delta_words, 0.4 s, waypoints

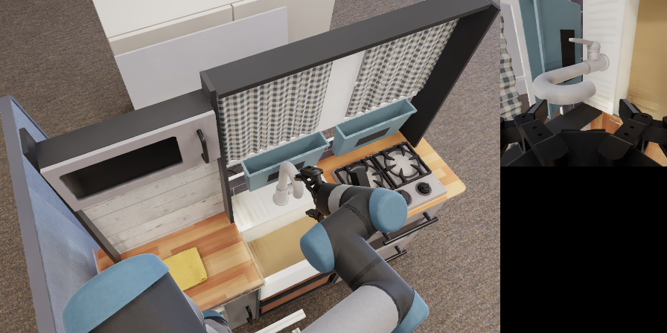R 126 828 449, -39 76 52, 32 65 -69, 85. Camera 1034, -1 84 54, 100 1 0

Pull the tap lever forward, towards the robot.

R right 45 down 61 away 79 tipaway 9 tipleft 4 close 40
